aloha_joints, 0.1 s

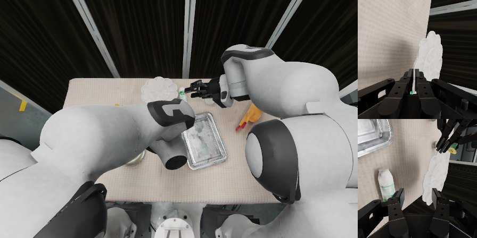R joints 14 23 -9 -122 78 122 81, 560 -39 143, 8 81 -58, -5 58 81, 47. L joints -40 7 10 -149 116 139 71, 476 86 128, 80 24 -56, 53 16 83, 4. Camera 117 -1 893, 39 1 -92, 5 -100 1
[-0.691, 0.126, 0.171, -2.599, 2.018, 2.421, 1.234, 0.05, 0.242, 0.399, -0.151, -2.133, 1.369, 2.122, 1.422, 0.55]

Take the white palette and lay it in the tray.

[-0.690, 0.126, 0.170, -2.599, 2.018, 2.421, 1.234, 0.00, 0.284, 0.352, -0.111, -2.216, 1.518, 2.219, 1.512, 0.55]
